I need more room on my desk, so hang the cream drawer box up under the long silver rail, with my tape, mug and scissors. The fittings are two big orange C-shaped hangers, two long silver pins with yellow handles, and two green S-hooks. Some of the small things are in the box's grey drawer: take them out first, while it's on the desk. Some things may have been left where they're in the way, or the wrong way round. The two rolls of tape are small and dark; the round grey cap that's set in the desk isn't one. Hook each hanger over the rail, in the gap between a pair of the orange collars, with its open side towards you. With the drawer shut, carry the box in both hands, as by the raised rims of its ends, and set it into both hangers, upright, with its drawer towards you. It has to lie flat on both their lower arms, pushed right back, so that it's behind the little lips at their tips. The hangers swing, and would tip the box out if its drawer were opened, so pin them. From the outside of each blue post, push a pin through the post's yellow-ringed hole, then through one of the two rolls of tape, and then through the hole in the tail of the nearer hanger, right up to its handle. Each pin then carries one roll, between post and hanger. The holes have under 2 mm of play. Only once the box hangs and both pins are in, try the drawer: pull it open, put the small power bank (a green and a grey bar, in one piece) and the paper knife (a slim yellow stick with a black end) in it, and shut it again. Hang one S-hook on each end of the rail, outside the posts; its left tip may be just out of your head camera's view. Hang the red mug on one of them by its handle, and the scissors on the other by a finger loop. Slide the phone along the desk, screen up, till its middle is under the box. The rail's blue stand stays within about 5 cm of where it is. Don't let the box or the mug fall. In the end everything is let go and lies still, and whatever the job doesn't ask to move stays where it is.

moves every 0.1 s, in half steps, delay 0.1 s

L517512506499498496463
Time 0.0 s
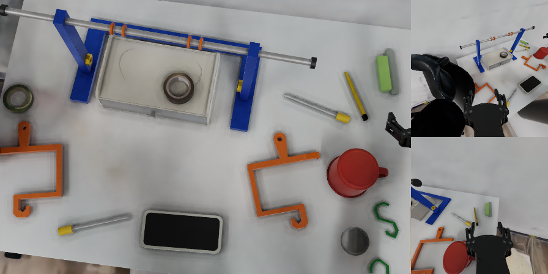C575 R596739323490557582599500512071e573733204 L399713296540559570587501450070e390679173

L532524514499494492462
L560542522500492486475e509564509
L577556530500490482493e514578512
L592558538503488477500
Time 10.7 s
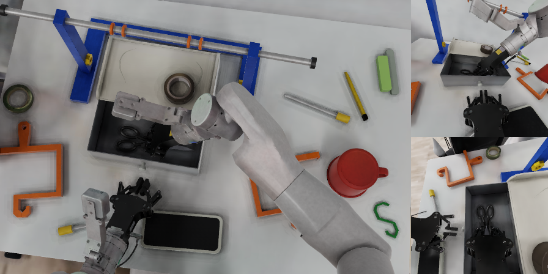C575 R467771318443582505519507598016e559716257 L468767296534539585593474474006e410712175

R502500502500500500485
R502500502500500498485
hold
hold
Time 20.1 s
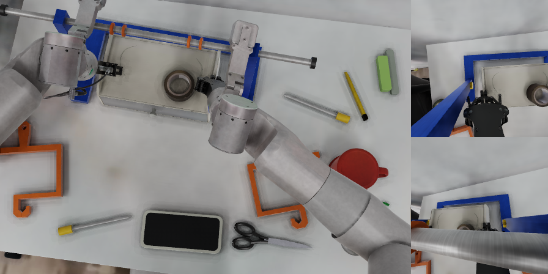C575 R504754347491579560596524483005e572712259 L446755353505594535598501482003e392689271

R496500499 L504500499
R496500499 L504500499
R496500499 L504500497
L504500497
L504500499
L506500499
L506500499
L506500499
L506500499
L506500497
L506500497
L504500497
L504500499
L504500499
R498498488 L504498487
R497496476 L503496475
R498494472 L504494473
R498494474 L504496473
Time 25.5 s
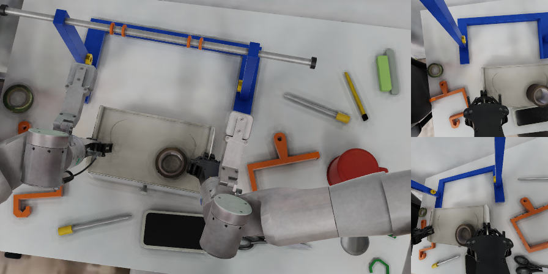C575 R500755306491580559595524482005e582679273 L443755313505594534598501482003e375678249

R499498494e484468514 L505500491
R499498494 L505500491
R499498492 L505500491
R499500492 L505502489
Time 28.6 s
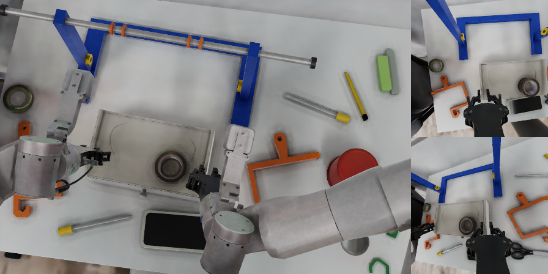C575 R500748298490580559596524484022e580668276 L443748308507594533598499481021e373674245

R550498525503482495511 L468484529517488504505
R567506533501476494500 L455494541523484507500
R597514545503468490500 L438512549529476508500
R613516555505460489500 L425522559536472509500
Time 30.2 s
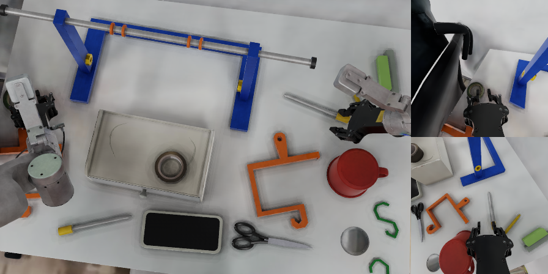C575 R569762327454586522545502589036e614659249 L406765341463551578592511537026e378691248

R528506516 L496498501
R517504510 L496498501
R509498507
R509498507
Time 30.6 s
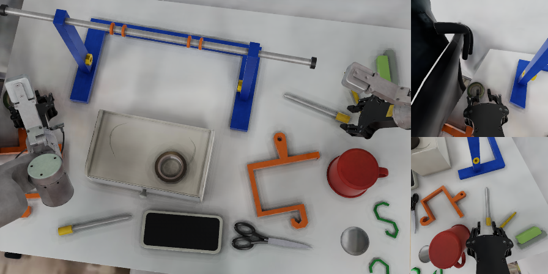C575 R573763329454587520541501591036e613662250 L406765341462551578592511537026e378691248

R509498507
R509498507
R509498507
R509498507
R509498507
R507498505
R504500501
hold
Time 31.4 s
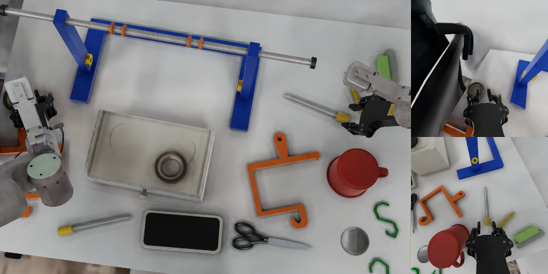C575 R574763329455587521542500591036e613662250 L405765341462551578592511537026e378690248

hold
R501512508
R498526514
R491534511
R489534506
R490526503
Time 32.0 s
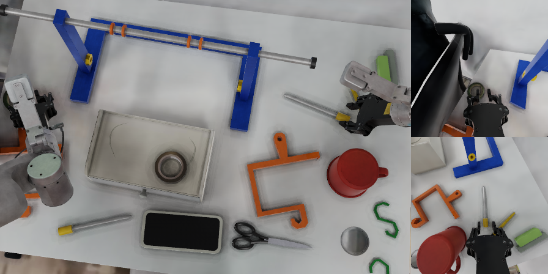C575 R573768331455587521542500591036e612665253 L405765341462551578592511537026e378690248

R492518503
R494512503
R496510503
R498508502500500502485
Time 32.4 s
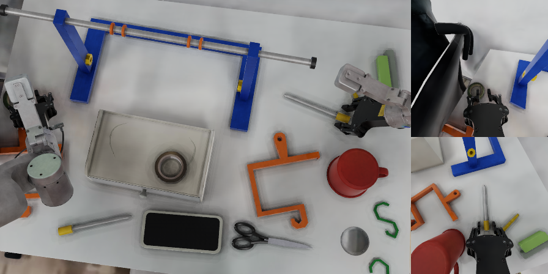C575 R572772332455587521542500591036e610667254 L405765341462551578592511537026e378690248

R498506502500500502485
R500504502500500500470
R498502502500500500477
R498500502500500500486
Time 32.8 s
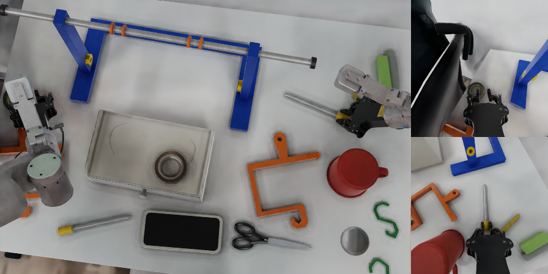C575 R572773332454586521542500591015e610668255 L405765341462551578592511537026e378690248

R498500500500500500486
R498500500500500500486
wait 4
R500476500
R500454500
R501444504504498499490
R499448506
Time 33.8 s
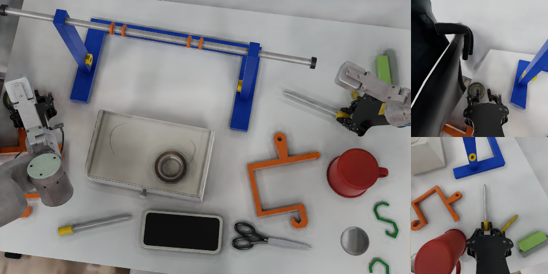C575 R572768332454587520541500591015e611665254 L405765341462551578592511537026e378690248

R481460509510488499490
R467470513516476498490
R458478516518472500490
R456482518520474499490e497508505
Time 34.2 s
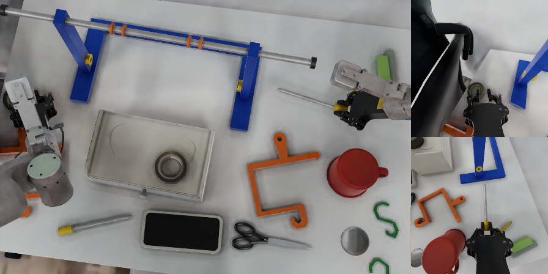C575 R567761333453585522531492595015e611662253 L405765341462551578592511537026e378690248

R461494522514480498490e491514509
R462506519508488501490
R479508511504494499490
R494504503
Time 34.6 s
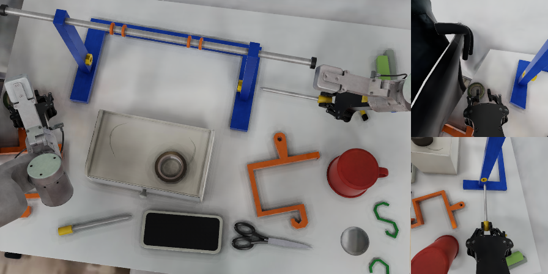C575 R559760337451584524519483597015e610664255 L405765341462551578592511537026e378690248

hold
hold
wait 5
R490502503
R482502504502498502490
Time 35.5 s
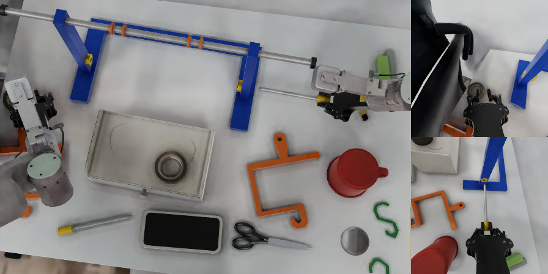C575 R559760338451584524518483597015e609664256 L405765341462551578592511537026e378690248

R478502505
R482502502
R488500502
R488500502
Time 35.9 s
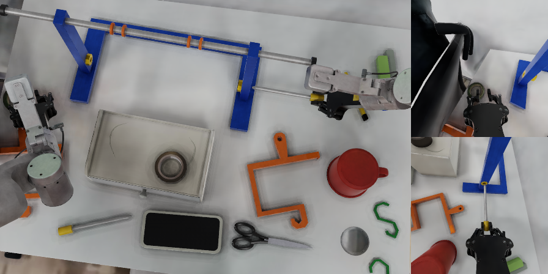C575 R556760339450583524517482597015e608665257 L405765341462551578592511537026e378690248

R486500502
R486500500
R488500500
R486500502
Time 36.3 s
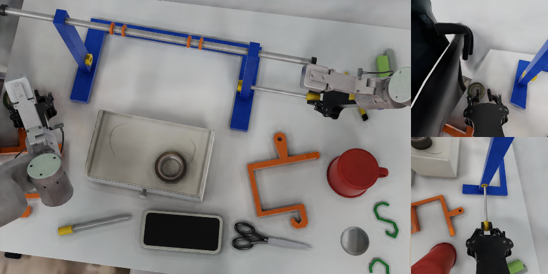C575 R554760339450583524517482597015e607665258 L405765341462551578592511537026e378690248

R486500502
R492500501
hold
hold
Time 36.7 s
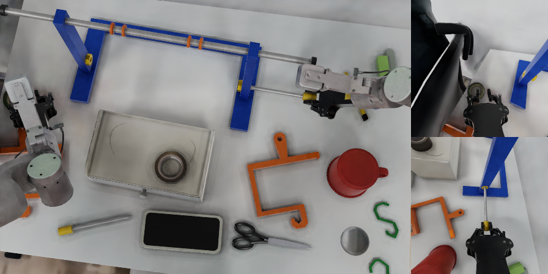C575 R552760339450583524517482597015e606665259 L405765341462551578592511537026e378690248

hold
R478500503
R461500507
R449500509
R449500509
R466500505
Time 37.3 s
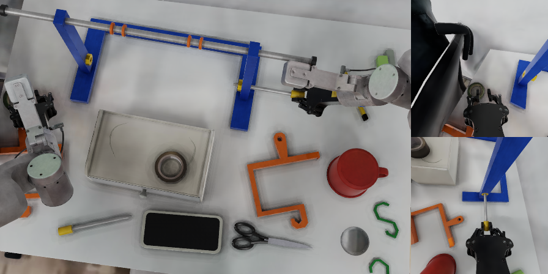C575 R545760341450583525518482597015e604665261 L405765341462551578592511537026e378690248

R470500504
R470500504
R468500504
R478500503
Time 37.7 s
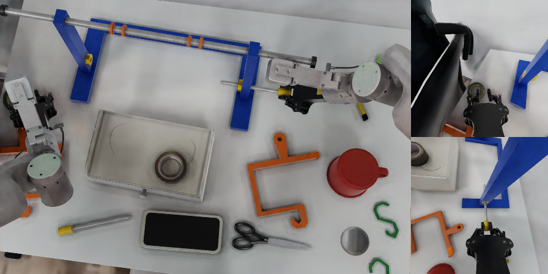C575 R539760342450583525518482597015e601666263 L405765341462551578592511537026e378690248

R482500502e496512503
R484500502e496512503
R486502500
R488500502
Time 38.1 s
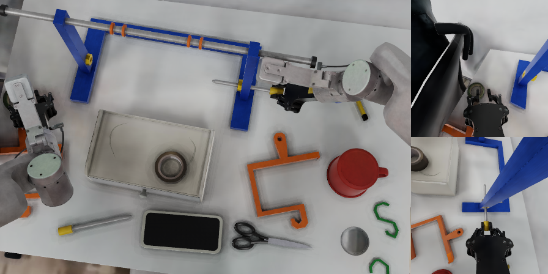C575 R535760342450583525517482597015e600667264 L405765341462551578592511537026e378690248

R488500502
R486500504
R488500504
R490500501
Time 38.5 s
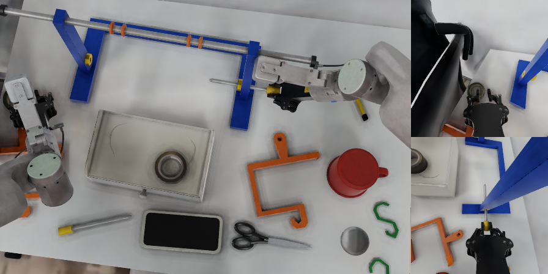C575 R533760343450583525518482597016e599667265 L405765341462551578592511537026e378691248

R494500499
R494500499
R494500499
R494500497
R494500497
R494500499
R494500499
R494500497
R494500497
R494500499
R494500499
R494500497
R494500497 L495510511502500502500
R494500499 L489518520
R494500499 L491526519
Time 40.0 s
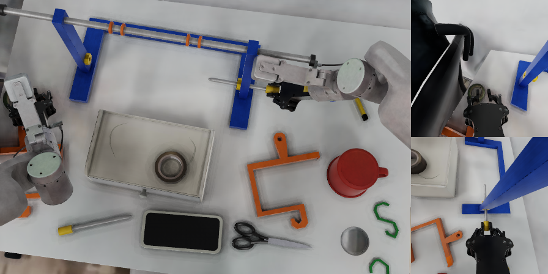C575 R533760343450583525518482597016e599667265 L404766343462549578592512538026e378691249

R494500497 L492526517
R494500497 L498520512
R494500499 L499514508
R494500499 L499510506
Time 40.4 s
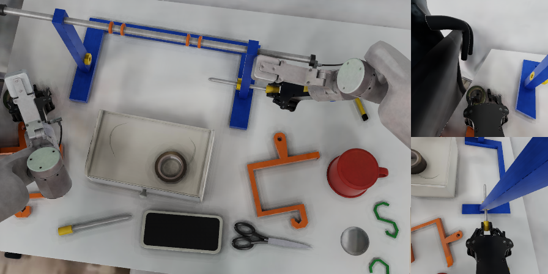C575 R533760343450583525518482597016e599667265 L403770346462549578592512538026e380694250

R494500497 L499510506
R494500497 L501508504500500500488
R494500499 L504506499500500500488
R494500499 L504506499500500500478
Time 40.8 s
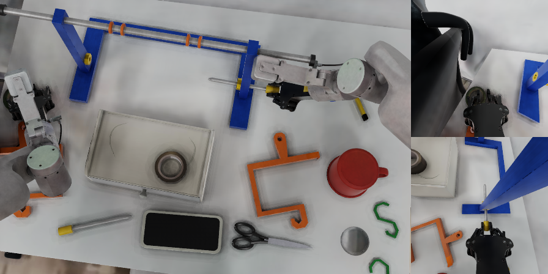C575 R533760343450583525518482597016e599667265 L402771347461549578592512538020e380695250

R494500497 L502504500500500500484
R494500497 L502504498498500500489
R494500499 L502504498498500500490
R494500499 L502504498498500500490
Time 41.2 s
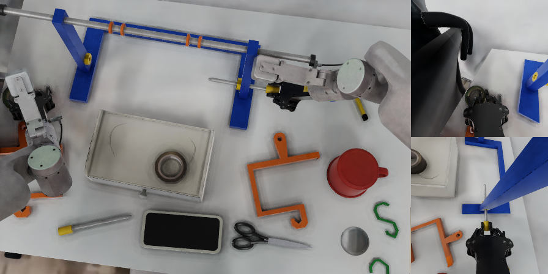C575 R533760343450583525518482597016e599667265 L402771347461549578592512538012e380695250

R494500497 L502504498
R494500497 L502504498
R494500499 L502504498
R494500499 L502504498
R494500497 L502502498
R494500497 L502502498
R494500499
R494500499
R494500499
R494500497
R494500497
R494500499
R494500499
R494500499498498500514 L514480498
R494500497498498500514 L524458497
R499492496500500500511 L536438501508508499490
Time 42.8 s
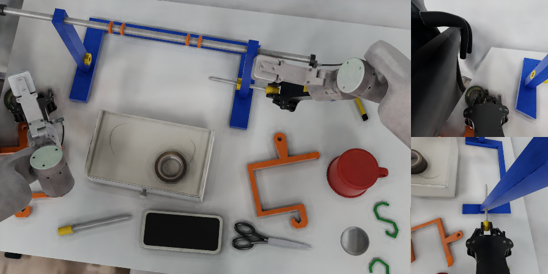C575 R533760343450583524517483597021e599667265 L404770346461551577592513538012e380694250

R508484497 L541430502512516498490
R514478496 L562434493516532498490
R514478496 L579434489522546499490
R517470494 L589442476524552499490
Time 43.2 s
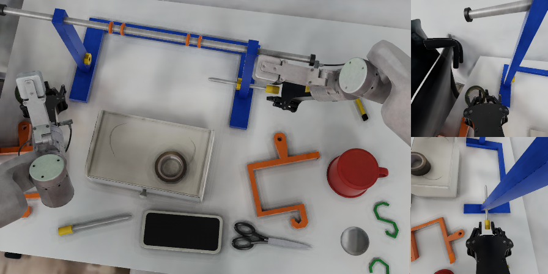C575 R534758342450583524517482597028e601666264 L416758345477544587597510521012e377689247

R523462491 L595444473524556499490e481472462
R518462487497508506505 L597448472524556499490e485478468
R510466484493514511505 L593450473526556498490
R491464479484524518500 L597454472526558500490
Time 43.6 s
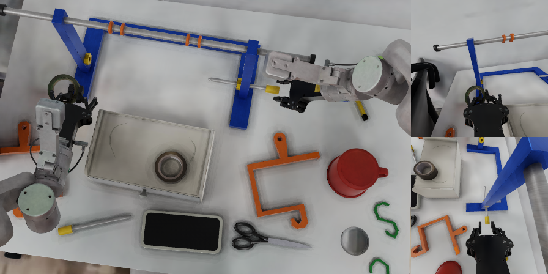C575 R536751339448582524522485597030e605663260 L438746339517527595598508480012e373683241

R472458476478534527500 L593456475526556500490
R460450471472538530500e524520472 L594458477526556498490
R453448466466536531500e521522475 L596460477526556498490
R443440467462532533500 L598460478528558498490
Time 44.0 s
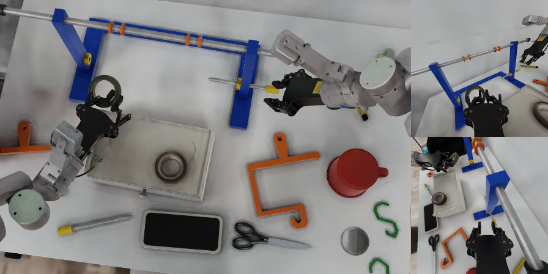C575 R530742334439576524546510588032e609664256 L460739332556511582581514443012e373683241

R441440468458530532500 L598460480528558498490
R438440472458526530500 L597464483530556498490e525558521
R436442475456520530500 L598466480530556498490e534568528
R441450484457512528500 L583476485524548497490
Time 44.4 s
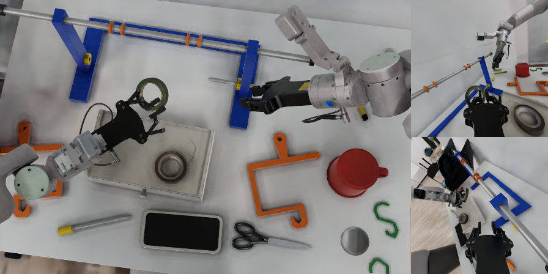C575 R517729328426566515557548567032e610667255 L482733325586498550549526417012e377691246

R451460495463510523500e477522523 L575480488522544497490
R463476509470506518500e475522524 L558482494520532499490
R472488514474502518500 L542488498516522498490
R486498512487502510500 L520492499508512499490
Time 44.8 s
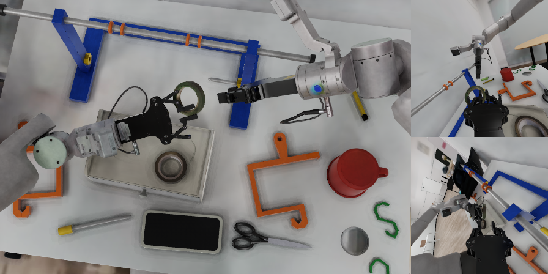C575 R507721327417555504550572548032e605670259 L496730321597492523524537410012e385700253

R495500507 L505494503
R500500502 L499496504
L498496502
L498496502
L498496502
L498496502
L498496502
L498496502
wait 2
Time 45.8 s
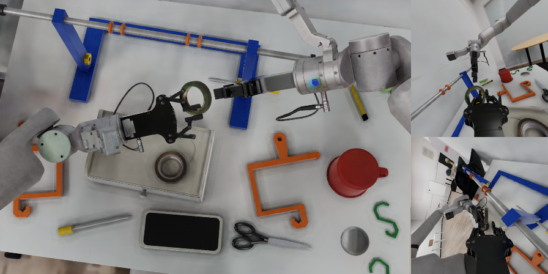C575 R506721328415553503548575545032e603671261 L497730322598491520522538410012e386702255

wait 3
R488508498497506494500
R477516497496512488500
R468518490499506490500
R467516492
R473512496
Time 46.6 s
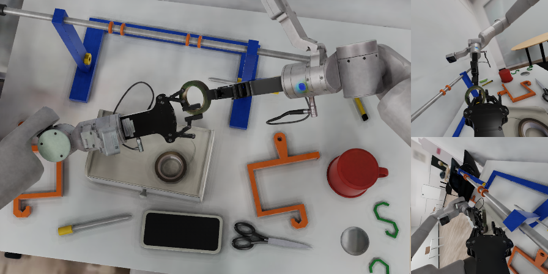C575 R503724328419558507555573541032e603671262 L497730322598491520522539410012e386702255

R479512497
R488510500
R490510499
R494506499500500500468
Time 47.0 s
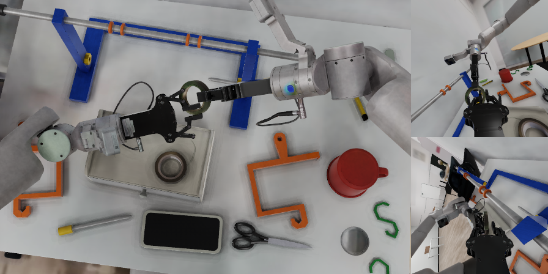C575 R499726328419558507555573541032e601672263 L497730322598491520522539410012e386702255

R496504499500500500468
R498502498500500498481
R500502498500500498489
R500502498500498500489
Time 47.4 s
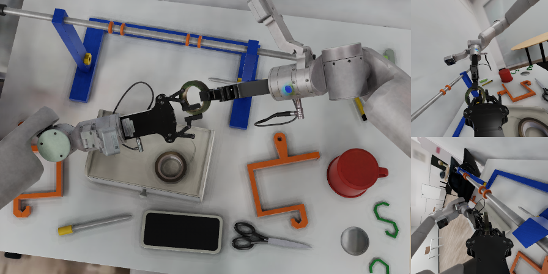C575 R498726328419558507555573541012e600672263 L497730322598491520521539410012e386702255

R500502498500498500489
hold
hold
hold
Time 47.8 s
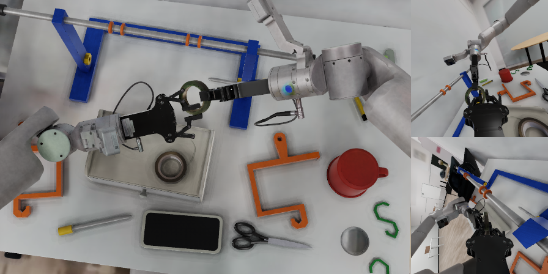C575 R498726328418557507555573541012e600672263 L497730322598491520521539410012e386702255

hold
L502500500500500500514
L502500500500500500509
L500500500500500500506
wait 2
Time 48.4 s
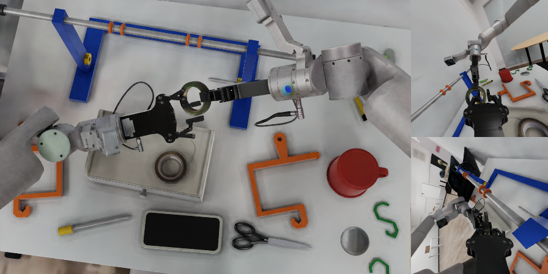C575 R498727328419558506555573541012e600672264 L497730322598491520521539410020e386702255

hold
L490502497
L481502497
L477504495
L477506495
R499514508511510490490 L465508493
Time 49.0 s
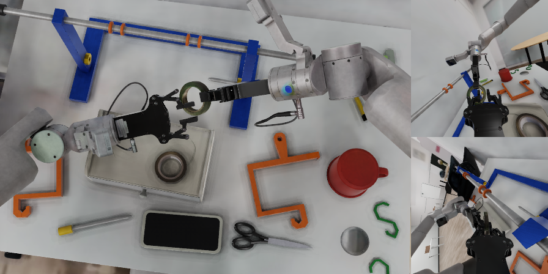C575 R498727328419558506555573541012e600672263 L494729321598491520522539411020e385700254

R499530518520520483490 L454508490
R496544517527526478490 L457510482501498506508
R497558523535532473490 L466512470502498512508
R492562517536532471490 L466514460498498514506
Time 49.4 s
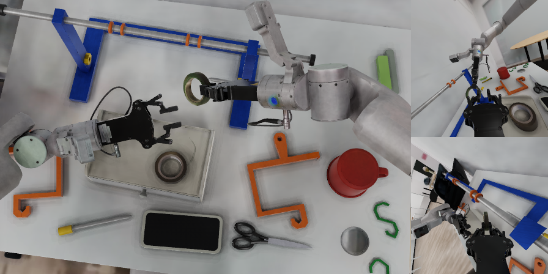C575 R499734335431565532572555541012e601674263 L486730318598493520521541411025e381696250

R488562514534532471490 L461518455494498517500
R482562513534532471490 L439530442489498526500
R482564515534532471490 L420540434484498532500
R479564511533530473490e421570525 L402546433479496537500
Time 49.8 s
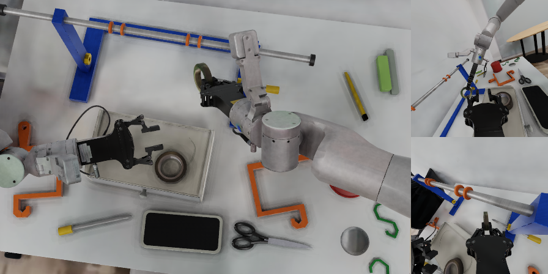C575 R500745342461564567592525530012e594681265 L476734308597509521516539410028e374683242

R482564513531528474490e410576519 L396550432477496539500
R483558506522522481490 L389552439478496543500
R484544504514516486490 L385552445476496546500
R492522503507510493490 L383552454474494546500
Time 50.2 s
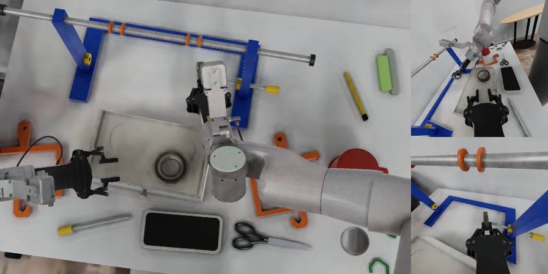C575 R498756346486552584599503514012e579693269 L454744296589540520508529405028e370663233

R494510499 L381554460474494546500e513418494
L383552472476496546500e515434506
L383556474474496548500
L400546490477496541500
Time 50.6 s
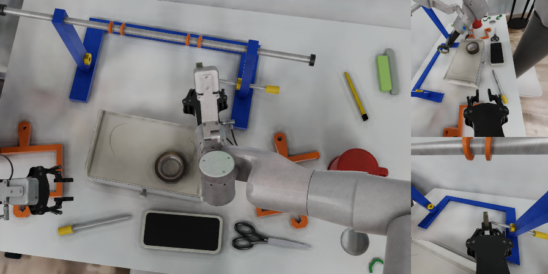C575 R497758346489551586599501512012e575695270 L430755289570570513505513401028e372649231

L415536500482496533500
L441526510489496524500
L457522510490498517500
L481512507495500509500
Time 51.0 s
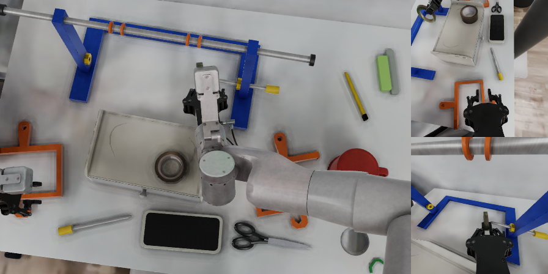C575 R497758346489551586599501511012e575695270 L414762289552585505506503400028e372648231

L494504503
hold
L500502498
L499502496
L499504496
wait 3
R503496495504496497490
R507492493505494495490
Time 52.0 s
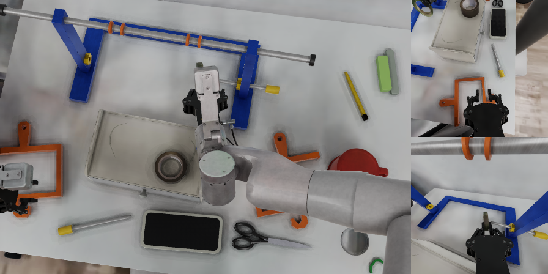C575 R497758346489550586599501512012e576695270 L413763290550587504506502400028e372649232

R517494492501496496490
R525496494
R530498496
R530498496
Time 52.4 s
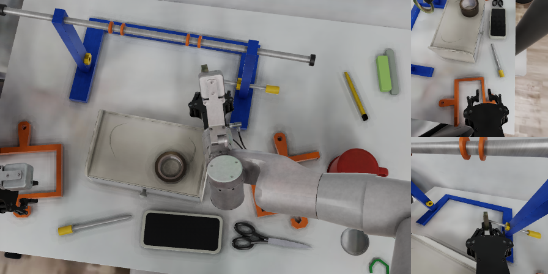C575 R501757344488549586599499514012e579694269 L413763289550587504506502400028e372649232

R528498496
R526498496
R518498498
R514496498e517504490
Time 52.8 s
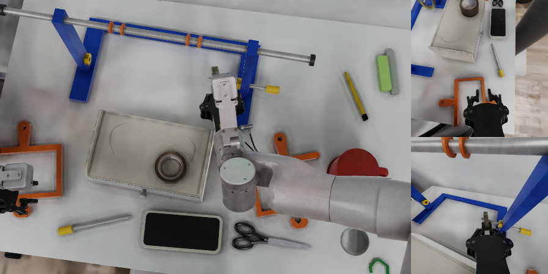C575 R506757344488549586599498514012e584693268 L413763289550587504506502400028e372649232

R514496498e517506490
R516500496
R512500496
R506504497
